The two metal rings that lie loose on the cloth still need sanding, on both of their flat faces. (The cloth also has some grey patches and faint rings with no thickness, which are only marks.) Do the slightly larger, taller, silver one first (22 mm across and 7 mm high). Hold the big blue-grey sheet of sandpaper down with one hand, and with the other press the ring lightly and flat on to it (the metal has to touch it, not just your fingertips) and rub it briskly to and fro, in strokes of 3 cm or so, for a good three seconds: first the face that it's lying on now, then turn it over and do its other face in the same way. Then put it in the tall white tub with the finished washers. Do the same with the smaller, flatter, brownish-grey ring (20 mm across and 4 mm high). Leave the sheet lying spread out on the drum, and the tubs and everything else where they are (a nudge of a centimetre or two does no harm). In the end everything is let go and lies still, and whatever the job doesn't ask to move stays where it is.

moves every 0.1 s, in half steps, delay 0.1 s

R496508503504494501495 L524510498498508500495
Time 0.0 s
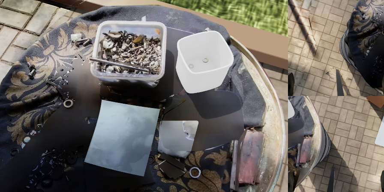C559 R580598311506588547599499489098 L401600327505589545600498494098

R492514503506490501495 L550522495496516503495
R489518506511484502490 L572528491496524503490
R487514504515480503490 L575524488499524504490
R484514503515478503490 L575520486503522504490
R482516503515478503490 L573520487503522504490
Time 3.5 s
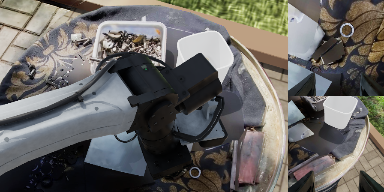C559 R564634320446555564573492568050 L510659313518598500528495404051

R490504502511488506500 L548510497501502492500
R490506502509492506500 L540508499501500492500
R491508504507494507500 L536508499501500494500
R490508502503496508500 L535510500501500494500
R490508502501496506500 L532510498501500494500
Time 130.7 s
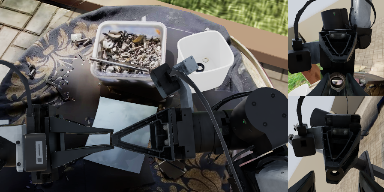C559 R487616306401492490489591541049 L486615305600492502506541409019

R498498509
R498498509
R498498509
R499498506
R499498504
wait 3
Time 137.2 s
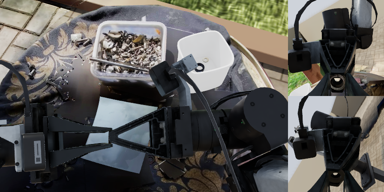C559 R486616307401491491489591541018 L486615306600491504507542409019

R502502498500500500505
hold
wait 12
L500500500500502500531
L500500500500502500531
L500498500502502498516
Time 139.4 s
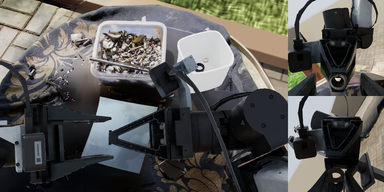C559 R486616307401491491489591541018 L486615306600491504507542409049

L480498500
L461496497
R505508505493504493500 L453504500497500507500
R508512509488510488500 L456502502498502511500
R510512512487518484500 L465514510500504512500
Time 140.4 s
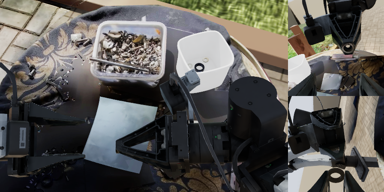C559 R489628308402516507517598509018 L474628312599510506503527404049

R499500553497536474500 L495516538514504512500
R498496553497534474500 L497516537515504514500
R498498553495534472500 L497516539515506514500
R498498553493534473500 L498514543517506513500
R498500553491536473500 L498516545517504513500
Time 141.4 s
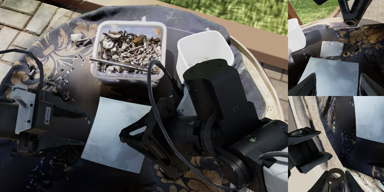C559 R489640318426561527553578467018 L471646324594533502496517402049

R499520553480538471500 L499528551513502516500
R499520553480538469500 L499530551511500516500
R499520551480538471500 L503532548509500519500
R499520551480538471500 L505532548509500519500
R501522549480538471500 L512534545510502512500
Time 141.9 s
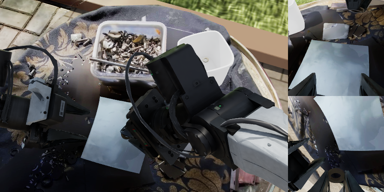C559 R490646323447581525559556442018 L471655331589545501494514401049

R499524549480538471500 L519534537511502506500
R498524547480538471500 L516538523505504505500
R498524547480538471500 L512536510499504504500
R500526545482538471500 L511530504496504503500
R498528545482536471500 L511526502498504502500
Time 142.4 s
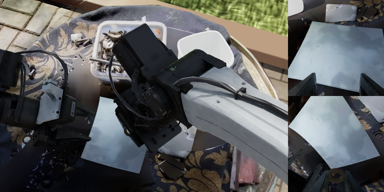C559 R490653327471594516554530422018 L471666334587549501495510401049

R498530543482536469500 L510532498496506503500
R497532541482536469500 L507540495492506503500
R497542541487532474500 L504550491489506504500
R497548541492526479500 L497562486487504508500
R500544533495520485500 L493568483488502512500
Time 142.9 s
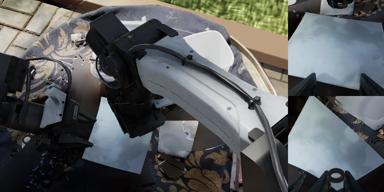C559 R490660333491599503542507410018 L472669333589546495493504400049

R502540524498514488500 L491566483491502516500
R503534516498508490500 L491566483493500520500
R504530511498506490500 L491564485496500521500
R504528511499504492500 L491564485496500523500
R504526511501504492500 L491564485496500523500
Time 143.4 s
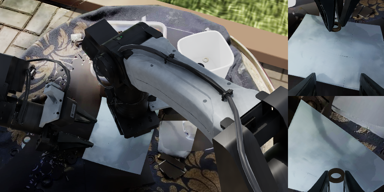C559 R490667333495600499538501408018 L472670333590543494492502400049

R504524509501502492500 L491564485496500523500
R504520511501502494500 L491564485496500523500
R504520511501502494500 L491564485496500523500
R504520509501502494500 L491564485496500523500
R502522510501502494500 L491564485496500523500
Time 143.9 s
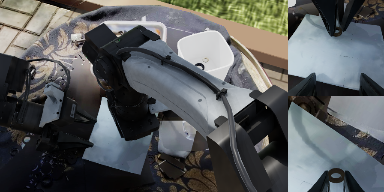C559 R490669333496600498538499408018 L472670333590543494492502400049

R504522509501502492500 L491564485496500523500
R504520509501502494500 L491564485496500523500
R504518511501502494500 L491564485496500523500
R504518511501502494500 L491564485496500523500
R502518510501502494500 L491564485496500523500
R502518510501502494500 L491564485496500523500
R502518510501502494500 L491564485496500523500
R504518509501502494500 L491564485496500523500
R504518511501502494500 L491564485498500523500
R504516509503502493500 L491564485498500523500
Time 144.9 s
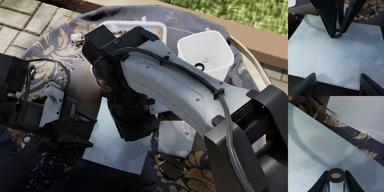C559 R491670333497600497538498408018 L472670333590543494492502400049

R504516509503502493500 L491564485496500523500
R504516509503502493500 L491564485496500523500
R506516509501502494500 L491564485496500523500
R506516511503502493500 L491564485496500523500
R504516511 L491564485496500523500
R504516509 L491564485498500523500
R506516509501502494500 L491564485498500523500
R506516509501502494500 L491564485496500523500
R504516511 L491564485496500523500
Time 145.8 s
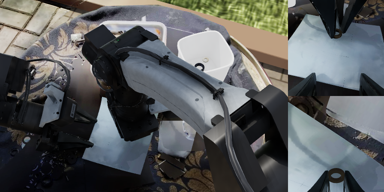C559 R491670333498600497538498407018 L472670333590543494492502400049

R504516509 L491564485498500523500
R504516509 L491564485496500523500
R504516509 L491564485496500523500
R504516509 L491564485498500523500
R504516509 L491564485498500523500
R504516509 L491564485496500523500
R504516509 L491564485496500523500
R505522505 L491564485498500523500
R504526501499500494500 L491564485498500523500
R508530499495500493500 L491564485496500523500
R509534494493500493500 L491564485496500523500
R507538495493500493500 L491564485498500523500
R500500500500500500500 L491564485498500523500
L491564485496500523500
L491564485496500523500
L491564485498500523500
L491564485498500523500
L491564485496500523500
L491564485496500523500
L491564485498500523500
L491564485498500523500
L491564485498500523500
L491564485496500523500
L491564485496500523500
L491564485498500523500
L491564485498500523500
R478502480500492500500 L491564485498500523500
R454502462500486500500 L491564485496500523500
R449502454500482500500 L491564485496500523500
R476502478496494503500 L491564485498500523500
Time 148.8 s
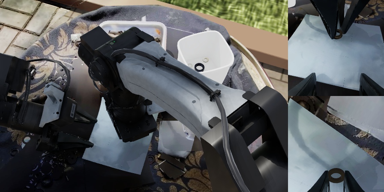C559 R488670331500600498542498409018 L472670333590543494492501400049

R516504511496506503500 L491564485498500523500
R559506546498520500500 L491564485498500523500
R578510561498526500500 L491564485496500523500
R577512557500524500500 L491564485498500523500
R530516519500508498500 L491564485498500523500
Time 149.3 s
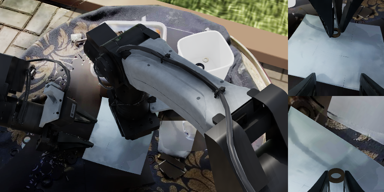C559 R493670335496600496534497406018 L472670333590543493492501400049

R487516484499494496500 L491564485498500523500
R458516459499484494500 L491564485496500523500
R439520444499478496500 L491564485496500525500
R422518429496474501500 L491564485498500523500
R448518450491486506500 L491564485498500523500
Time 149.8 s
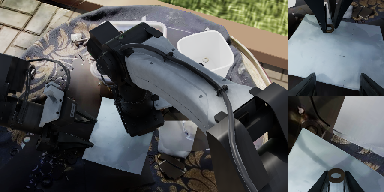C559 R494670336505600502538500407018 L472670333590543493492501400049

R473516472486498513500 L491564485498500523500
R496516491483508517500 L491564485498500523500
R522516508484514515500 L491564485498500523500
R543516523486518513500 L491564485498500525500
R513518504491508508500 L491564485496500525500
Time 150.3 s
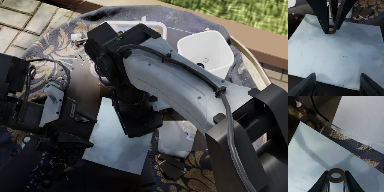C559 R494670335498600497535498406018 L472670333590543493492501400049

R485522482496496501500 L491564485498500523500
R456526457497484496500 L491564485498500523500
R436524440497478496500 L491564485498500523500
R421522425494474501500 L491564485498500525500
R448522449489486506500 L491564485498500525500
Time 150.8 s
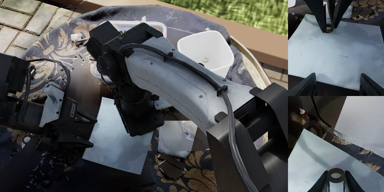C559 R494670336505600503538501407018 L472670333590543493492501400049

R472520469484498513500 L491564485498500523500
R496520487481508518500 L491564485498500523500
R517520503481514518500 L491564485498500523500
R538518518484518515500 L491564485498500523500
R508518499489506508500 L491564485498500523500
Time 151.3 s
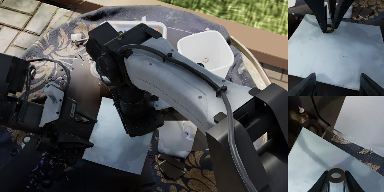C559 R494670336499600498534499406018 L472670333590543493492501400049

R480518477494494501500 L491564485498500525500
R458518459497484496500 L491564485498500525500
R441522444497480496500 L491564485498500523500
R422520429496474501500 L491564485498500523500
R448520449491486506500 L491564485498500525500
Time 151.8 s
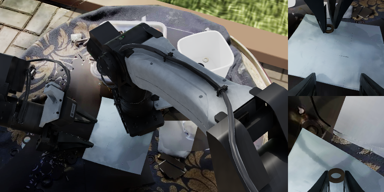C559 R494670336505600503538501407018 L472670333590543493492501400049

R472518470484498513500 L491564485498500525500
R496518487481508518500 L491564485498500523500
R517516505483514517500 L491564485498500523500
R538516519486518515500 L491564485498500525500
R508514499489506508500 L491564485498500525500
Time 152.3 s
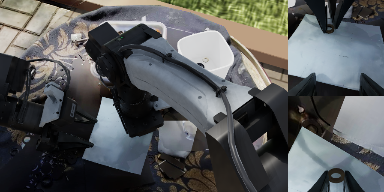C559 R494670336499600498535499406018 L472670333590543493492501400049

R482514479494496501500 L491564485498500523500
R458516461497486496500 L491564485498500523500
R441518446497480496500 L491564485498500525500
R422518431496476501500 L491564485498500525500
R448516450491486506500 L491564485498500523500
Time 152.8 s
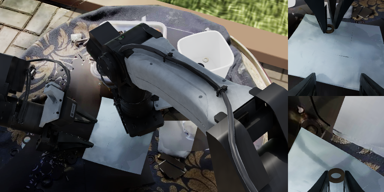C559 R494670336505600503538501407018 L472670333590543493492501400049

R473516472486498513500 L491564485498500523500
R496516489481508518500 L491564485498500525500
R519516505483514517500 L491564485498500525500
R538514519486518515500 L491564485498500523500
R510512500489506508500 L491564485498500525500
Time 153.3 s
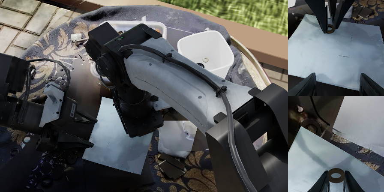C559 R494670336499600498535498406018 L472670333590543493492501400049

R482512479494494501500 L491564485498500525500
R458514461499486496500 L491564485498500525500
R440518448500480498500 L491564485498500525500
R424516430496476499500 L491564485498500523500
R449514452491486506500 L491564485498500525500
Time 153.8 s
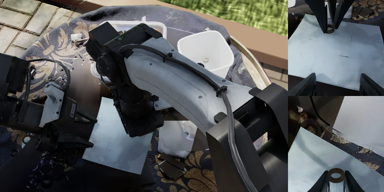C559 R494670336505600503538500407018 L472670333590543493492501400049

R473514472486498513500 L491564485498500525500
R496514491483508517500 L491564485498500525500
R518512507483514519500 L491564485498500525500
R538512521486518515500 L491564485498500525500
R510512500489506508500 L491564485498500525500
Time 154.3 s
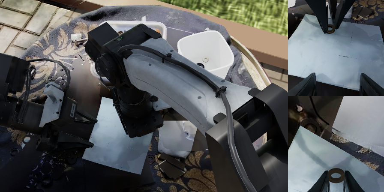C559 R494670336498600497534498406018 L472670333590543493492501400049

R482512481496494501500 L491564485498500523500
R459512463499484496500 L491564485498500525500
R442516448499480496500 L491564485498500525500
R422516431496474501500 L491564485498500525500
R449514452491486506500 L491564485498500525500
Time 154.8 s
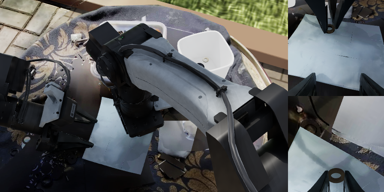C559 R494670335505600502538500407018 L472670333590543493492501400049

R475514474486498513500 L491564485498500525500
R496514491483508517500 L491564485498500525500
R520512507483514517500 L491564485498500525500
R539512523486518515500 L491564485498500523500
R509512502491506508500 L491564485498500525500
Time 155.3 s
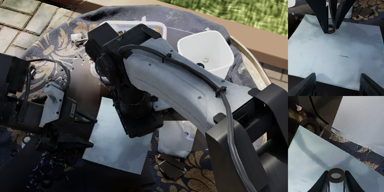C559 R494670335498600497534498406018 L472670333590543493492501400049

R480512481496494501500 L491564485498500525500
R459512463499484496500 L491564485498500525500
R442516448499480496500 L491564485498500525500
R425514432496476501500 L491564485498500525500
R449514454491486506500 L491564485498500525500
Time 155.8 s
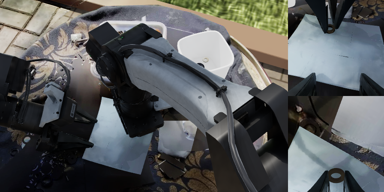C559 R494670335505600502538500407018 L472670333590543493492501400049

R475512474486498513500 L491564485498500525500
R497512492483508517500 L491564485498500525500
R515512505485512517500 L491564485498500525500
R527510515488514512500 L491564485498500525500
R537514522491514508500 L491564485498500525500
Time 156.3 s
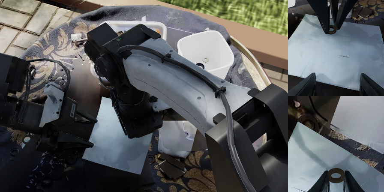C559 R493670335499600497535498406018 L472670333590542493492501400049

R534516520496512501500 L491564485498500525500
R523520512499506496500 L491564485498500525500
R511524502501500494500 L491564485498500525500
R501526496501498494500 L491564485498500525500
R499526492501496494500 L491564485498500525500
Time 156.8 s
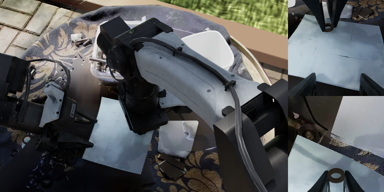C559 R495670336495600496532497405018 L472670333590542493492501400049

R496526491501496494500 L491564485498500525500
R492524487499494494500 L491564485498500525500
R489522484499494494500 L491564485498500525500
R484522481497492496500 L491564485498500525500
R484520481498494498500 L491564485498500525500
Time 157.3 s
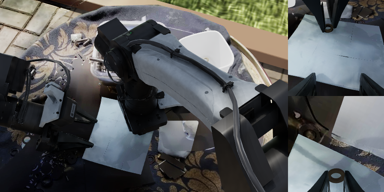C559 R495670336498600498534498406018 L472670333590542493492501400049

R485520482496494499500 L491564485498500525500
R487518482496496501500 L491564485498500525500
R485518482496496501500 L491564485498500525500
R487516482494496501500 L491564485498500525500
R500500500500500500500 L491564485498500525500
L491564485498500525500
L491564485498500525500
L491564485498500525500
L491564485498500525500
L491564485498500525500
L491564485498500525500
L491564485498500525500
L491564485498500525500
L491564485498500525500
L491564485498500525500
L491564485498500525500
R492472503505500505500 L494524499510498521500
R489442508512500510500 L498484511523498516500
R494434513514490510500 L501456516531498513500
R499426516516478507500 L502430522536498508500
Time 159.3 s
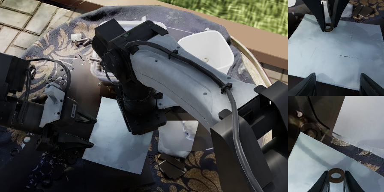C559 R494668336498600500534500406018 L471669334588547497494505400049

R501428518515470503500 L508412521536500499500
R511432526516460499500 L498418509526504497500
R519430537520452498500 L486434501512506500500
R531430545522448498500 L472448501506506501500
R540428552522446496500 L466442514514506497500
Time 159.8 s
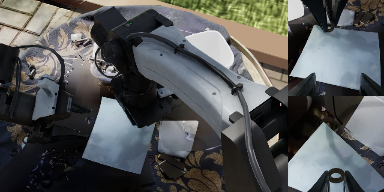C559 R496662338498600503555503417018 L468660333586550498494508401049

R543428555524446496500 L463434521517506495500
R543430555524444496500 L465432519519508492500
R542434551523444494500 L465434519519510492500
R542432551523442494500 L463436519519510492500
R544432551523442494500 L463440519519510492500
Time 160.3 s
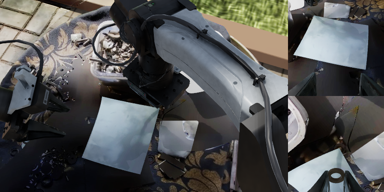C559 R503658346499600509579506439018 L458656333585552496494502400049

R544432553523442494500 L461444519519510492500
R544432553525444493500 L469452518521510492500
R544432553525444493500 L475460519523508492500
R542432553525442493500 L489470516519508492500
R541432556526442495500 L497474515515506493500
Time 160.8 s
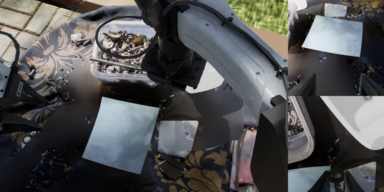C559 R511654353499599514595505469018 L451651334585552495492505400049

R541434558526442495500 L503476514513506492500
R539434558526442495500 L504478513511504492500
R537436558526442495500 L504480513509504492500
R533440557524442496500 L504480513509502492500
R530450553522444496500 L504480513509502492500
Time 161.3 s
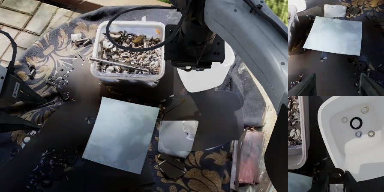C559 R520649362497598522600502502018 L450650334585552495490507401049

R523460551520448496500 L504480513507502493500
R518476541516456497500 L504480511507502495500
R509486539512468498500 L504480513507502495500
R506498533506480499500 L504480513507502495500
R503502530504486501500 L503480514509502494500
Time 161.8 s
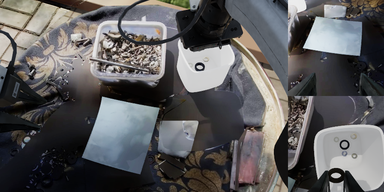C559 R523645369494595529597498525018 L451650334585552495490507401049

R506504523502490502500 L503480514509502494500
R508502523502494502500 L504480513507502495500
R508500523502494502500 L504480513507502495500
R506500521 L504480513507502495500
R505500515 L504480513507502495500
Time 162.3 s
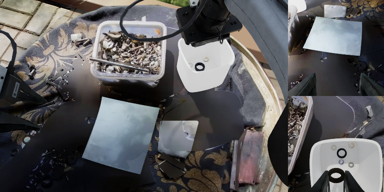C559 R524646372494595529596497529018 L451650334585552495490507401049

R504498511 L503480514507502495500
R503496508 L504484509507502495500
R503494508 L503490506505502495500
R503494508 L501494504
R503494508 L501494504
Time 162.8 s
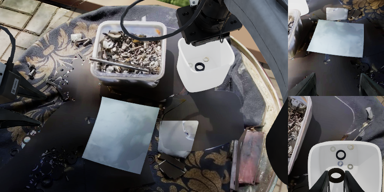C559 R524647373494595529596497529018 L451649335586551496490510401049

R503494508 L501494504
R503494508 L501496504
R503496508 L501496504
R503494508 L501496504
R503494508 L501496504
